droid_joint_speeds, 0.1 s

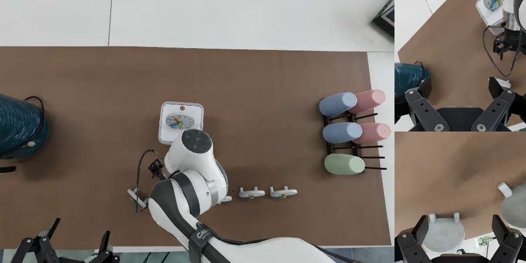R joints 35 26 10 -104 32 123 69, 368 121 63, -40 35 -85, -68 -73 2, 87. L joints -21 -53 -21 -143 13 116 -4, 337 217 385, 57 18 -80, -42 -78 -47, 88. Camera 467 7 765, 14 -1 -99, 0 -100 1

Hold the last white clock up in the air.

[0.04, 0.06, -0.01, 0.06, -0.01, 0.01, 0.02, 0.00, -0.28, -0.12, 0.39, 0.08, 0.06, 0.07, 0.74, 0.00]
